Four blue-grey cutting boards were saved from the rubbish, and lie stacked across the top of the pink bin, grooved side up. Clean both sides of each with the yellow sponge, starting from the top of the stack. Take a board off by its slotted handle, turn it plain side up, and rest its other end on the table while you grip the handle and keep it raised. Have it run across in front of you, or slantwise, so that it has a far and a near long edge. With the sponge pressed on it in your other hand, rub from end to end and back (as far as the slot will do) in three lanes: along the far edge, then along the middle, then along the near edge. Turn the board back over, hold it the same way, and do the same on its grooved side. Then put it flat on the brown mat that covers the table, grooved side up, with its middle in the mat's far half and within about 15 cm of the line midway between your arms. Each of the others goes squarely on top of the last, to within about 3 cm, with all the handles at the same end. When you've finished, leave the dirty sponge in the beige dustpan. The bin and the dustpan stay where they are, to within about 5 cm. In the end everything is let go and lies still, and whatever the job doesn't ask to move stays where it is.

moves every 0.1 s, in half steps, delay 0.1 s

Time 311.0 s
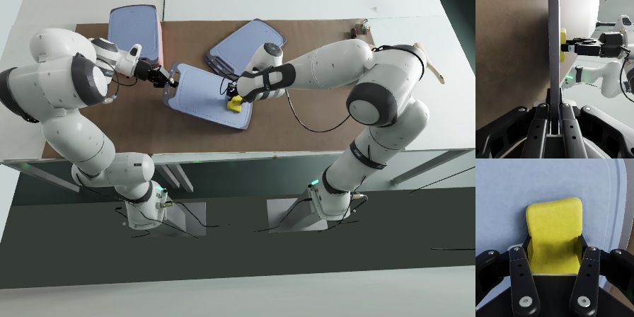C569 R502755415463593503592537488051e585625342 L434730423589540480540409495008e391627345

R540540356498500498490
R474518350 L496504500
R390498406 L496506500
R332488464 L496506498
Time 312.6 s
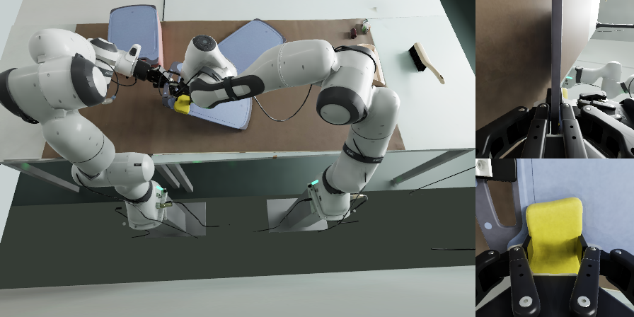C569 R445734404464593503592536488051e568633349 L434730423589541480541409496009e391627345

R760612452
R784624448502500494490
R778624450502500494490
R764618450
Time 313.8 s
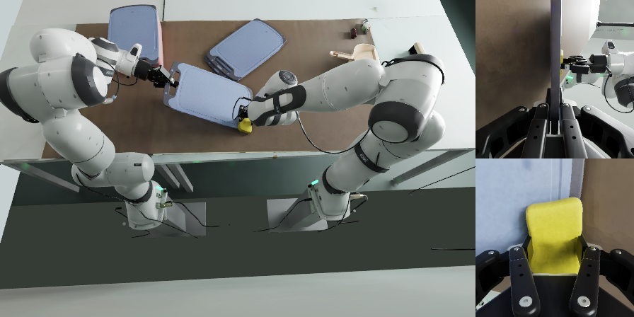C569 R507760395463593504592538488051e590623334 L434730424589541480541409495009e391627345

R490524508 L496500498
R490524508 L496500498
R490524508 L496500498
R490524508
R490524508
R490524508
R492524508
R494524508
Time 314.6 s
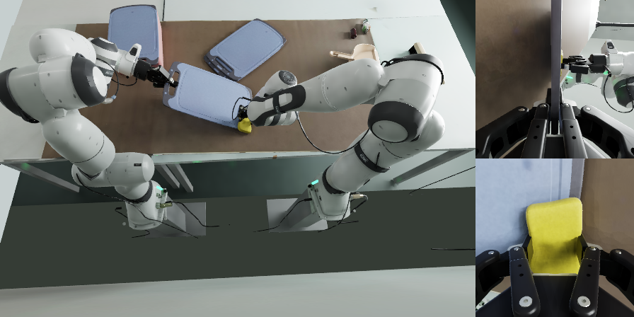C569 R506760395462592505592538488051e590623334 L434730424589540480540409495008e391627345

R494524506
R494524506
R504510508
R514494510
R544460518 L500486498
R576428526 L500470498
R614412540 L500438494500502500492
R644406546 L498410490
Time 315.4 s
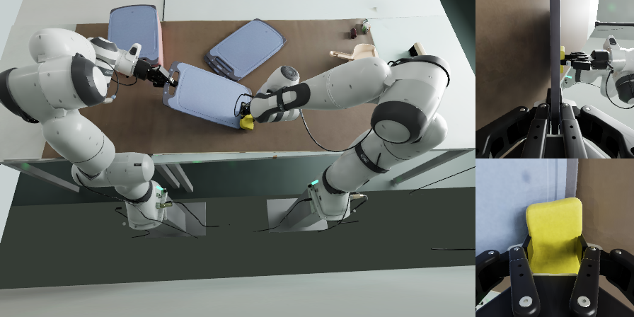C569 R515753401463593504592537488051e597623328 L434727423589540478540409495008e391627343

R660420550 L506394494500498498492
R666438552 L516384500500494492492
R662458554 L546412526498482484492
R656470556 L568446552496470480492
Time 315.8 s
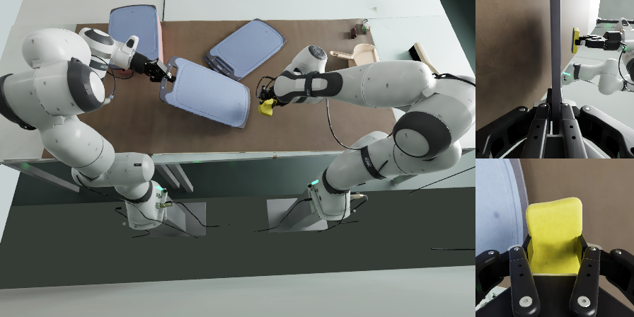C569 R535743410462592505592538487051e606623320 L434719424588542479543410495008e391626340

R634480550 L598472592498456472492
R616486546 L616492622502446470492
R582488532 L626498640504440470492
R558488524 L626500650506440470492
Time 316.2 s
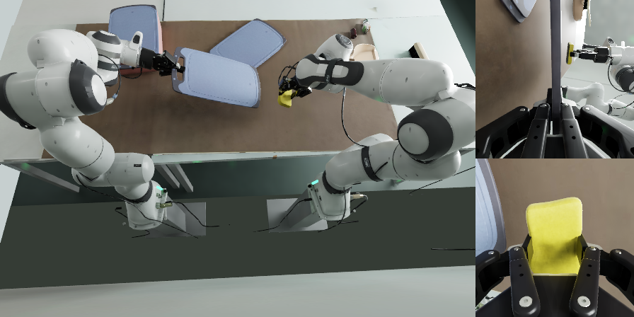C569 R553742419462592506591538487051e610623317 L448719438594534500534406504008e393626342

R534492510 L626500656508438472492
R520494504 L624502662510436474492
R514496500 L618504662510436476492
R512498498 L614506658512436478492
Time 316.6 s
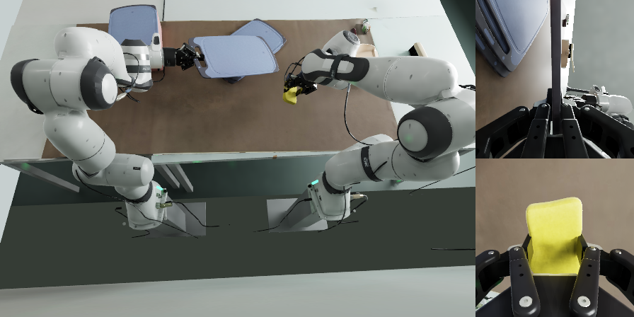C569 R556741420462592506591539487051e610623317 L466723460592524531522403509008e398629350

R512498498 L598512640510442482492
R512498498 L584516624510446486492
R512498500 L562526594508460488492
R510498502 L546534570508468488492
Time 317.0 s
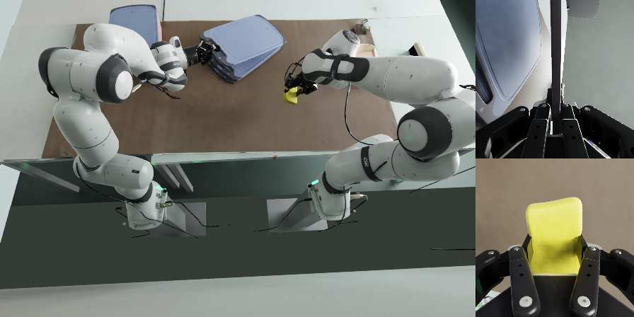C569 R557741420463593505592537488051e610623317 L480730476582519554515402511008e405635360

R506498500 L524548542506480490492
L506558524504486494492
L500550510502492496492
L498536504500494496492
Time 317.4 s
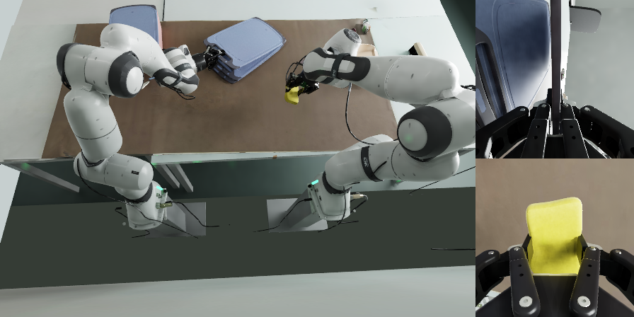C569 R558741420463593504592537488051e610623317 L483743478579519558514402512007e408640368

L498510508502492496492
L498502508502492498492
L498500508500492498492
L498500508500492498492
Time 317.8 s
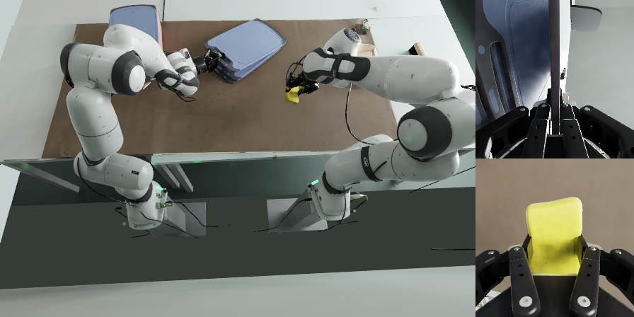C569 R558741420463593504592537488051e610623317 L483744478579518558514402512007e408641370

L498500508500492498492
L498500508500492498492
L498500508500492498492
L500500504
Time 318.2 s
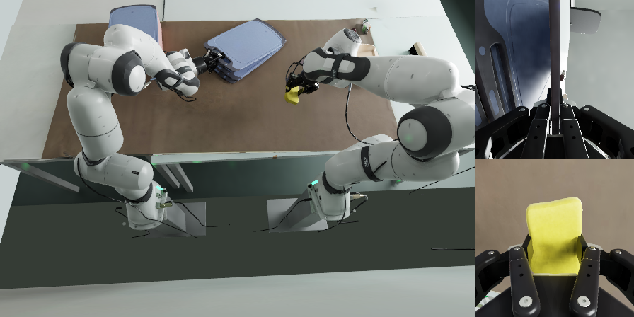C569 R558741420463593504592537488051e610623317 L483744478578518560513402512007e408641370

hold
hold
hold
hold
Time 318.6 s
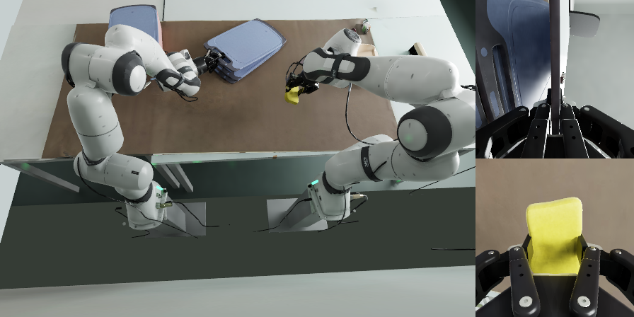C569 R558741420463593504592537488051e610623317 L483744479577517561512402512007e408641370

hold
L506474498500502500537
L512452496500506500537
L512454498494504506537
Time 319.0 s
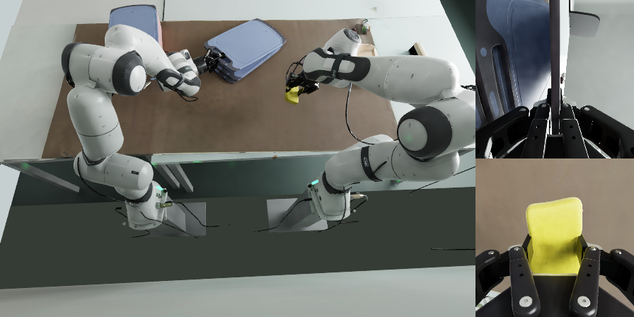C569 R558740420463593504592537488051e610623317 L483743479577517561512401512019e408641369

L508462498488502512525
L506488500480498520514
L506508502476498526500
L504532504472498530500
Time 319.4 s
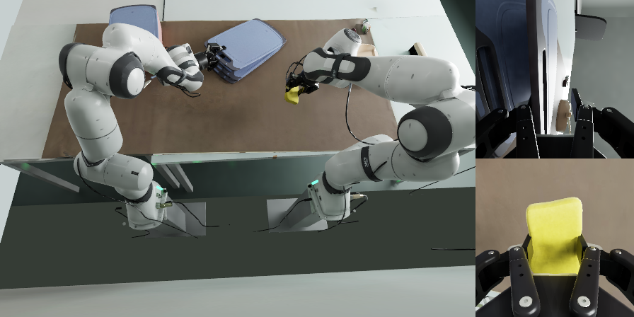C569 R558740420463593504592537488051e610623317 L484741480573528562520404519045e409639367

L504550510470496532500
L500554510470498534500
L498558512472500536500
L486534498482502524500
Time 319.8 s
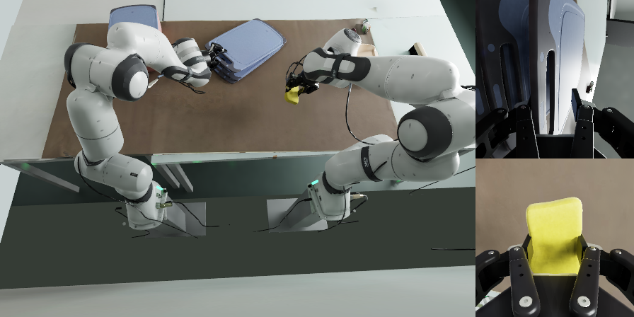C569 R558740420463593504592537488051e610623317 L483747479565550557537413534045e412640366

L472510484492502512500
L460494470
L448484456502502502500
L436486444
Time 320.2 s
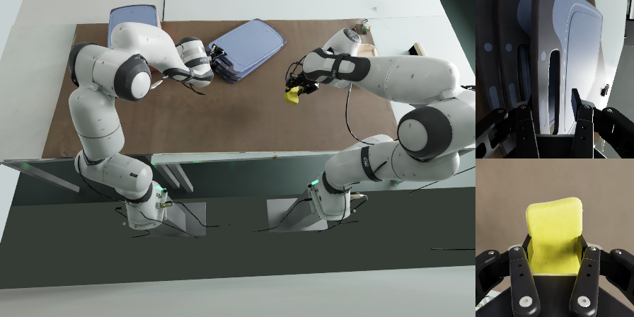C569 R558740420463593504592537488051e610623317 L481750477562555556541417537045e412639366

L430490438
L440488446502502496505
L450486458502502496505
L438460446
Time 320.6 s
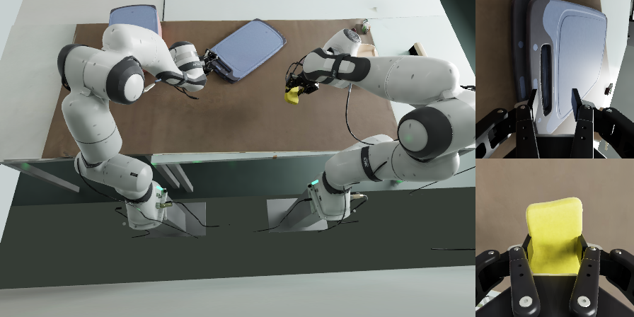C569 R558740420463593504592537488051e610623317 L473749471562555556541417537050e409635360

L422444428502500494500
L398410404506506490500
L382382384510512484500
L366372376514514480500
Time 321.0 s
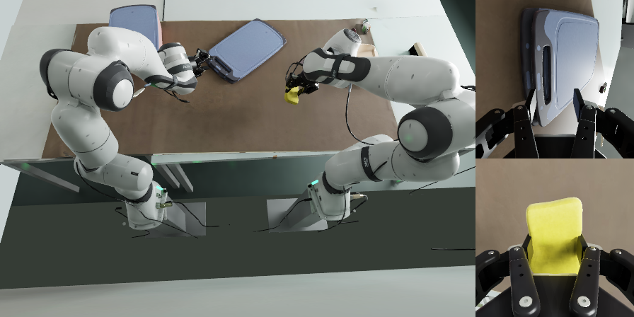C569 R558740420463593504592537488051e610623317 L463739464563552558539414534050e403629347

L360374372516512476500
L350398372516508474500
L344420374516504472500
L336458388516494474500
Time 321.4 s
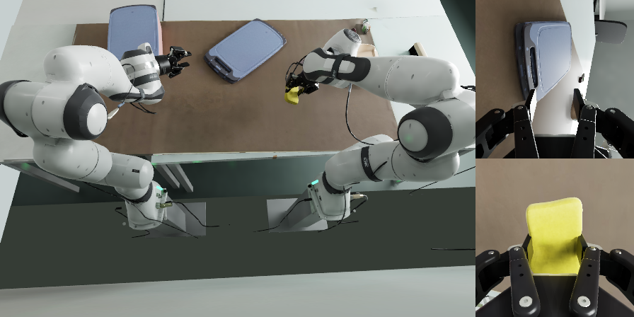C569 R558740420463593504592537488051e610623317 L436720450570535562527406522050e394624322

L332486402518488474500
L334518420518482476500
L336538434520478478500
L342558454520474482500
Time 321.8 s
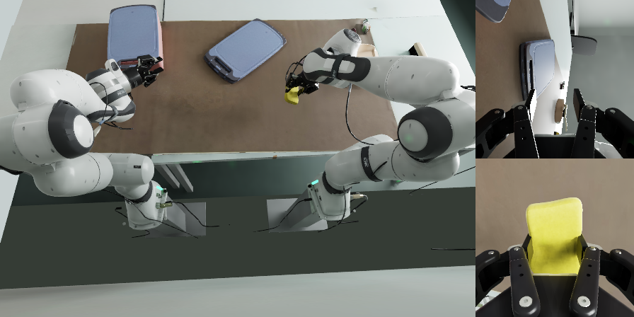C569 R558740420463593504592537488051e610623317 L409720441564518575512402514050e389624314

L344570468518472484500
L354584490516470486500
L360594510514468486500
L386594538512468490500
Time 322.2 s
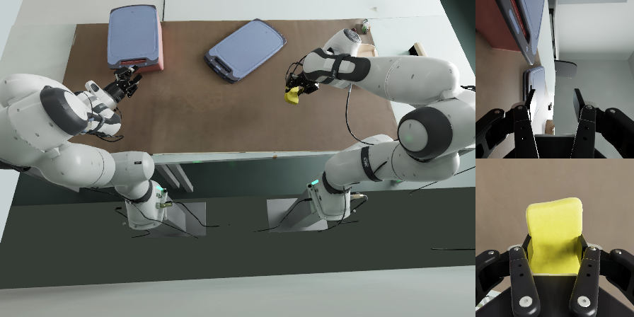C569 R558740420463593504592537488051e610623317 L388727439551506586504400504050e386625323

L408590560510468492500
L450572580504476496500
L486554588502484498500
L516532582500492498500
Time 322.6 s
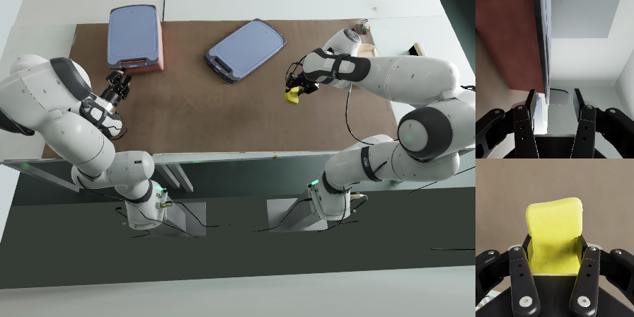C569 R558740420463593504592537488051e610623317 L375736449535500594501400500050e383628343

L528514570
L524508544
L516510528496500500500
L508514512
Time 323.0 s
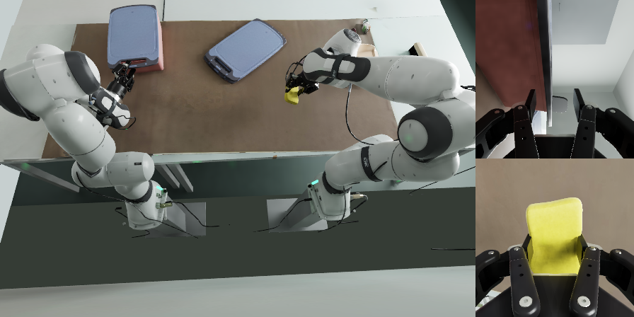C569 R558740420463593504592537488051e610623317 L378736459533498594500400498050e385630351

L508516504
L508516498
L508516498
L508516498
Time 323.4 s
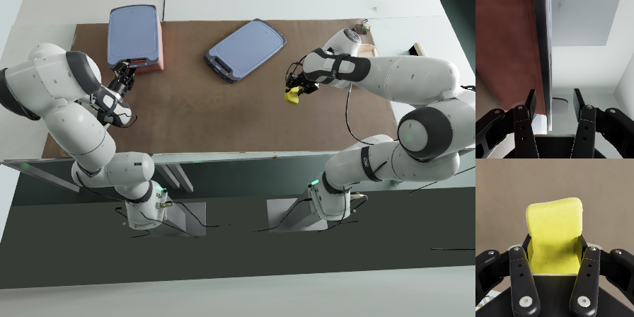C569 R558740420463593504592537488051e610623317 L379737459532499595501400499050e385630351

L508514498
L506510498
L504508498
L502504498
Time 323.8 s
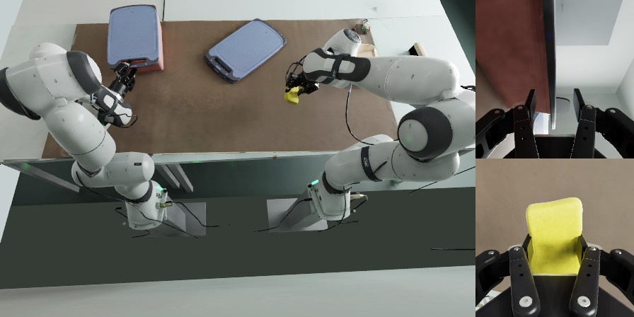C569 R558740420463593504592537488051e610623317 L379738459533500594501400500050e385630351

hold
hold
hold
hold
L502498500500502498460
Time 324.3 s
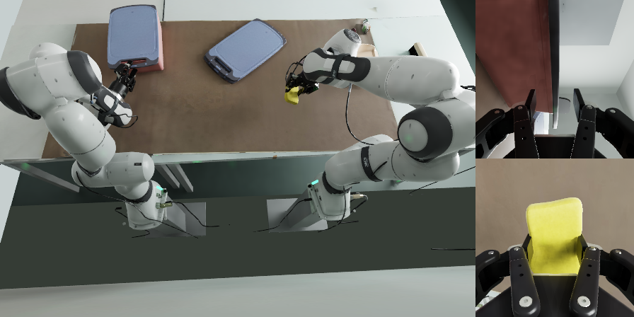C569 R558740420463593504592537488051e610623317 L379739459533501594500400501050e385630352

L502498500500502498460
L502498500500502500460
L502498500502502500467
L502498500502502500481
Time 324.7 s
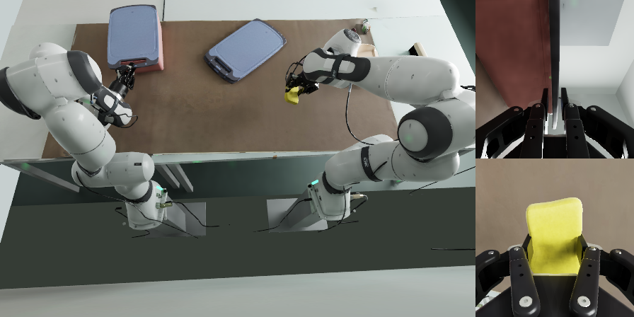C569 R558740420463593504592537488051e610623317 L379738459533501594500400501008e385630352

L502498498500502500492
L502498498502502500492
L502498498502502500492
hold
hold
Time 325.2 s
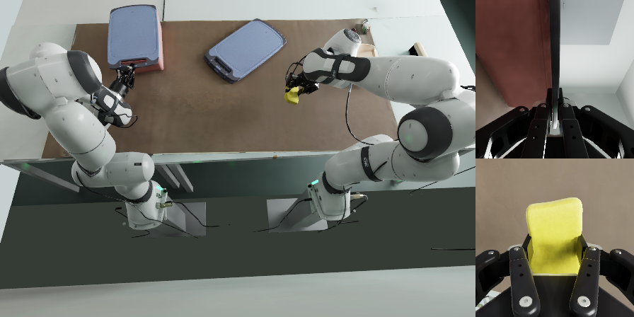C569 R558740420463593504592537488051e610623317 L380739459534501594500400501008e385630352

hold
hold
L494482496
L488466494500502500492
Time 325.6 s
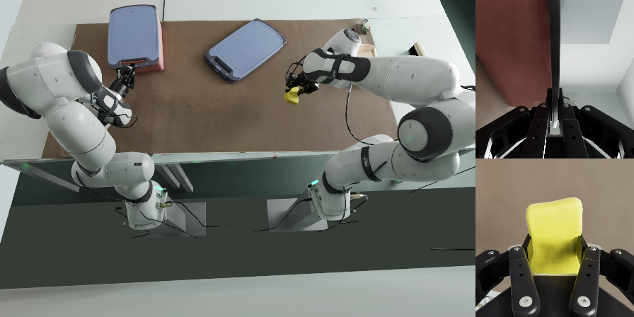C569 R558740420463593504592537488051e610623317 L380738459535500594500400500008e385630352

L472466484500506500492
L456468476500510500492
L434470464502516500492
L422472458502518498492
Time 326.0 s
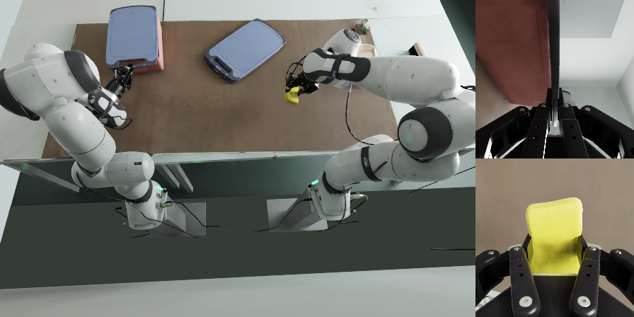C569 R558740420463593504592537488051e610623317 L376737456541502591500400502008e382630351

L420482460504518498492
L422496466504518498492
L442510480502512498492
L458518492502508500492
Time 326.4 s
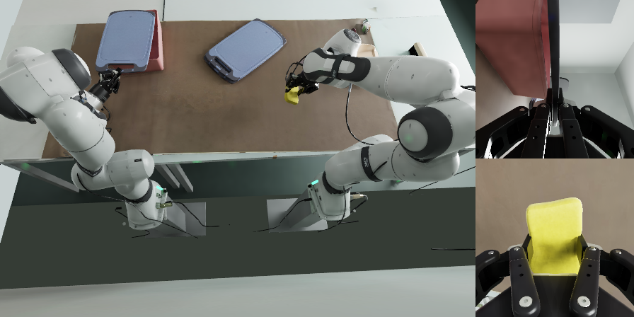C569 R558740420463593504592537488051e610623317 L364736448551500586500400501008e377632353

L478514504
L490508506
L492498506
L492494506
